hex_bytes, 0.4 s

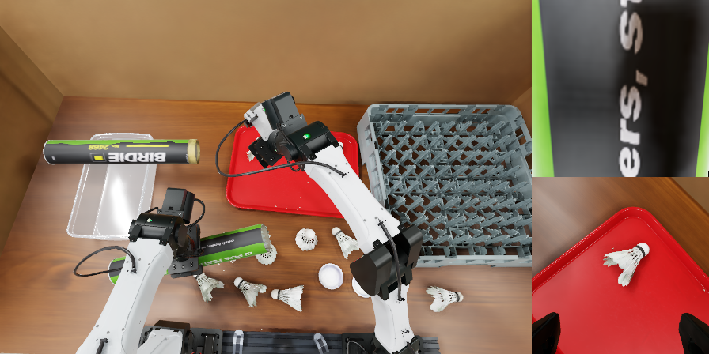R 12 679 403, -29 82 49, 73 -14 67, 73. L -170 768 130, 5 100 -1, -16 2 99, 67. Camera 891, 1 91 41, 100 -1 0

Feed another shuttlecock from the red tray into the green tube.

8648429F4639836B41367800800800800800800B83
